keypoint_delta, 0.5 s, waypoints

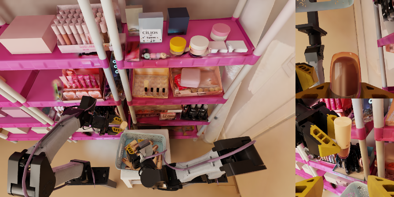R -72 677 201, -54 12 83, 84 20 51, 45. L -143 689 289, 89 46 -2, 8 -10 99, 27. Camera 742, -2 84 55, 100 2 0

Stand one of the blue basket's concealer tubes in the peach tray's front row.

R485489516496496498503499503 L500499499499503487501500514
